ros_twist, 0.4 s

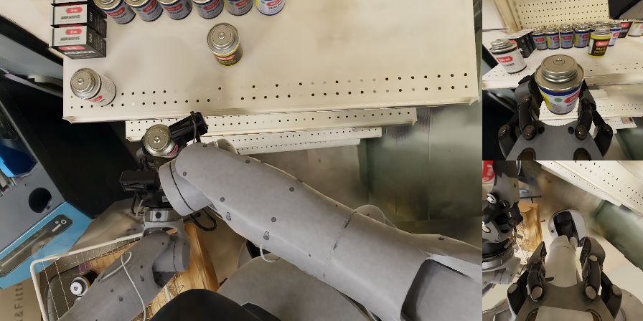R 295 -138 43, 7 3 -100, -31 -95 -5, 67. L 444 -96 38, 72 -69 0, -69 -72 -6, 66. Camera 204 -217 715, 13 5 -99, -70 -70 -13

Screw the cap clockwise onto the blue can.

right_twist: {linear: {x: -0.023, y: -0.016, z: 0.022}, angular: {x: -0.02, y: 0.08, z: 0.06}}
right_gripper: {position: 0.068}
left_twist: {linear: {x: 0.098, y: -0.041, z: 0.055}, angular: {x: -0.02, y: 0.07, z: 0.07}}
left_gripper: {position: 0.026}
